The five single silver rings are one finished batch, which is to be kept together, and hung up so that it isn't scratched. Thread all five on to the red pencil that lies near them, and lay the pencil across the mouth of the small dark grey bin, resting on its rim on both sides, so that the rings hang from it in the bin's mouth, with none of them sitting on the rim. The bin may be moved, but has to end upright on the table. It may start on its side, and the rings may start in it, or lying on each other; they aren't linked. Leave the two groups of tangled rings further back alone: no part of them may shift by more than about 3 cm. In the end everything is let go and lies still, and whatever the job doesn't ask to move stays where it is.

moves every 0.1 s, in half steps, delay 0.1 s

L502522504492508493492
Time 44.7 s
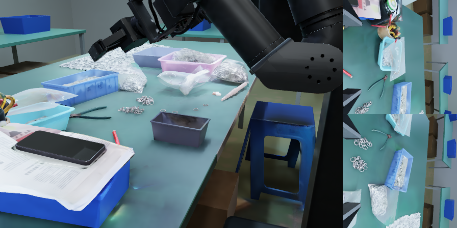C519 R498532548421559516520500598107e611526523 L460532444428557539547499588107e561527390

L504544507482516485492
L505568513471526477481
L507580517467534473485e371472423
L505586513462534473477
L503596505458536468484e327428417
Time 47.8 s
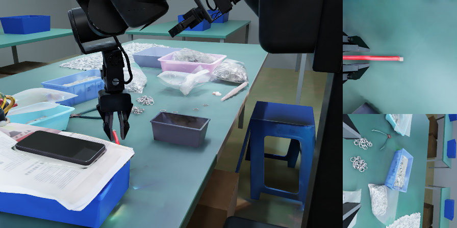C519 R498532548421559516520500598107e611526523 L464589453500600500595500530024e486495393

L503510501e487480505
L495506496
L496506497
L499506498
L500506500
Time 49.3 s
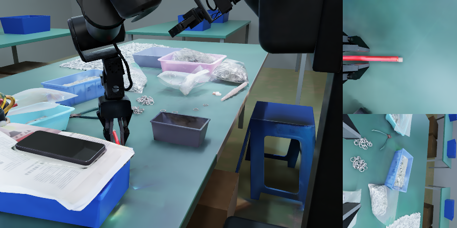C519 R498532548421559516520500598107e611526523 L464593453500600500595500530024e483492395

hold
L500498500
L502496499
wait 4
L499500503
L502500504
L502500504500500500476
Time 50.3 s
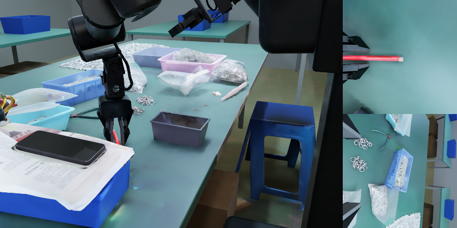C519 R498532548421559516520500598107e611526523 L464592453500600500595500530024e483492395

L501500502500500500476
L501502502500500500486
L501502502500500500491
L503502501500500500491
L500502500500500500491
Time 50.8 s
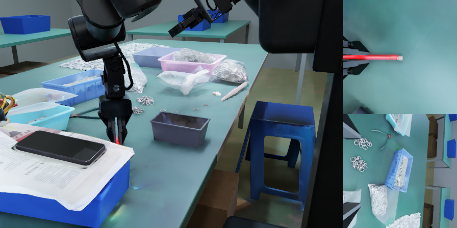C519 R498532548421559516520500598107e611526524 L464592453500600500595500530010e483492394

L502480499
L500460500
Re507496521 L498458505512506500491
Re510494526 L499466507525514500491
R503502510 L504474500528516501491e508462432
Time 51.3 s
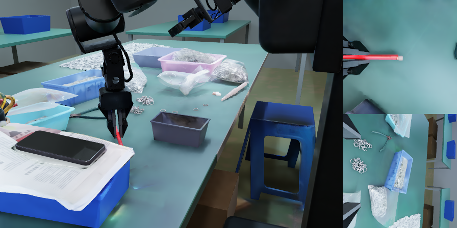C519 R498532548421559516520501598107e611526525 L465586454501600506596498527010e483489390

L507478501528516501491
L508478502530518500491
Re508492527 L509478500530518500491
R497522481503492489493e490496549 L509478500530518500491
R493548467507482476493 L510478501530516500491
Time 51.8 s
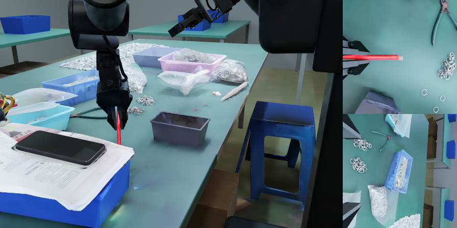C519 R498533547422560515519500598106e611525529 L466580455504594533599492511010e488482375

R482568434507470467483 L510480501530516500491
R477578421510462460487 L513484499530516497491
R477586417511460458480 L513488499529516498491
R482598421514458451487e367460632 L509492495530516500491
R483606418516454446481e341454605 L511492499530516500491
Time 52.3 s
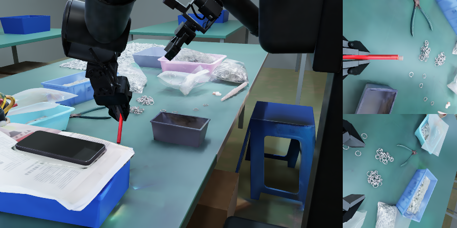C519 R495551531440580502492492599084e594524546 L468574458511581557599492492010e494480365

R481606424516456446487e331454565 L509496495527514499491
R479594429514460451480 L509494500529516498491
R478584427514462456486 L508496498529516498491
R480578431512464459482e347444474 L508496498529516498491
R481572440511466462488e355436456 L509494500529516498491
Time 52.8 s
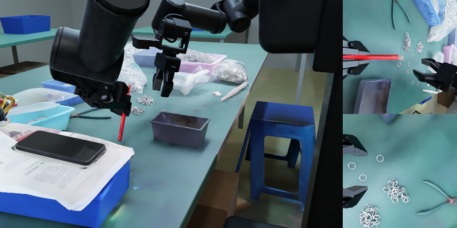C519 R491577509481598496453495588057e557515555 L470571458522563575597495476010e497483363

R483550464511476471489 L506496499523512501491e508536514
R486530474508484482494 L505498502519510501491e508534514
R495514491504494491500 L503500501511506499491
Re485484501
R500498504e494488510
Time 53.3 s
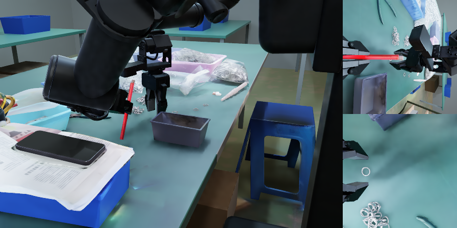C519 R489587500500600500438500578045e536506545 L471570458529550581594500466010e498489366

R499498507
R500498504
R501496502
hold
hold
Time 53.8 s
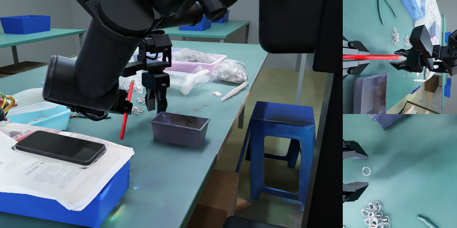C519 R489587500500600500438500578045e535505546 L471570459529550581594500466010e498490366

hold
hold
hold
R501506502500500500488
R502510504500500500488
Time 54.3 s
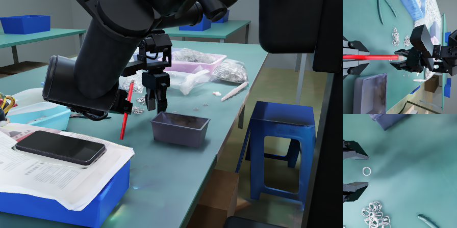C519 R489587500500600500439500579041e535504547 L471570459529550581594500466010e498490366

R505512504500500500491
R504512503500500500494e488480511
R503514501e483474511
R499514510
R502512504
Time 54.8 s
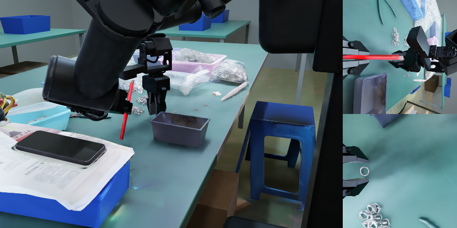C519 R489590501500600500439500579030e534502548 L471570459529550581594500466010e498490366

R503512501
R502510499e486480503
R503508496e482476505
R499506507
R500506504
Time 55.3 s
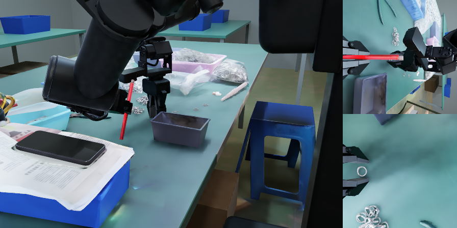C519 R489592501500600500439500579030e532499549 L471570459529550581594500466010e498490366

R501506502
R500506500
R500500500
hold
R502498499
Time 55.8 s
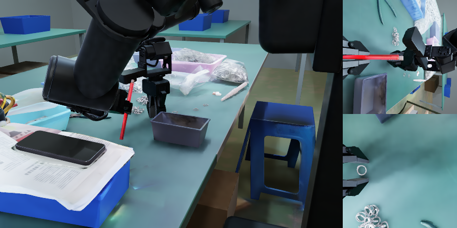C519 R489593501500600500439500579030e531498549 L471570459529550581594500466010e498490366

hold
hold
R504502498
R505502497
R505502497499498498480
R504502498499498498480
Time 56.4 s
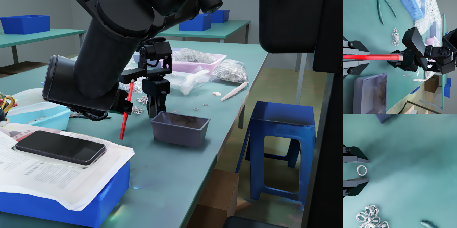C519 R489593501500600500439500579027e531498549 L471570459529550581594500466010e498490366

R501502502500500500485
R503502501500500500491
R503502501500500500491
R503502501500500500491
R501470497
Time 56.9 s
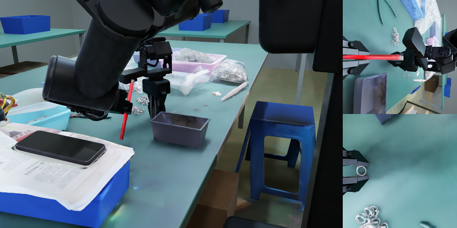C519 R489593501500600499438501579020e531497550 L471570459529550581594500466010e498490366

R499438494496500502490
R479402466480496509490e494458542
R466382446467494514490e497448552
R459372438462494518490
R463372436462494518490
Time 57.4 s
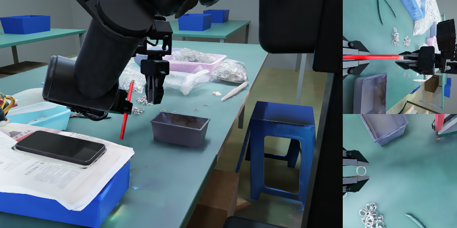C519 R486570491494598480436511576020e531491557 L471570459529550581594500466010e498490366

R466374434462494518490
R466374434462494518490
R464414431471496514490
R461454425480498509490
R475490438489498504490
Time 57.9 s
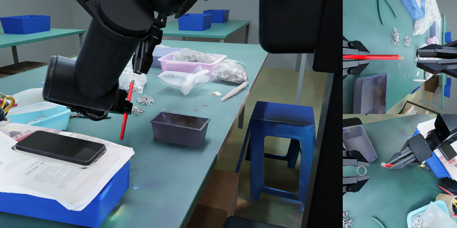C519 R477547474484588454431523568020e532487561 L471570459529550581594500466010e498490366

R483508461
R493510483
R500502491
hold
hold
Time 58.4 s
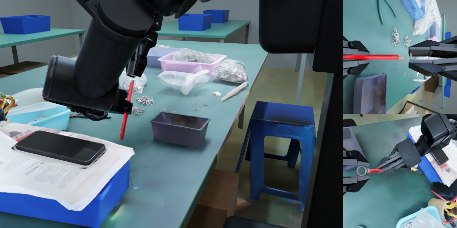C519 R475549470483587453431524568020e529488557 L471570459529550581594500466010e498490366

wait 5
R498502496
R497506495
R499510494
R499512494
R499512494
R499512494
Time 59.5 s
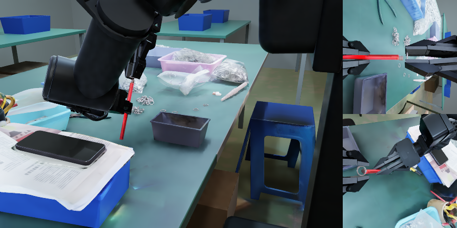C519 R474550468483586453430524568020e529489556 L471570459529550581594500466010e498490366

R502514495
R500514496
R500514496
R499512494
R501512493
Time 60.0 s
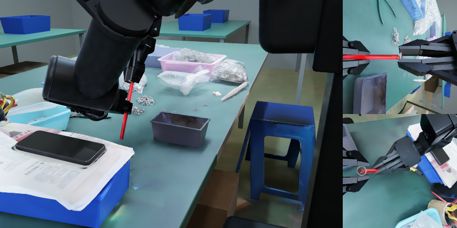C519 R474553466483586453431524568020e528490554 L471570459529550581594500466010e498490366

R500512496
R501508497
R502504499
hold
hold
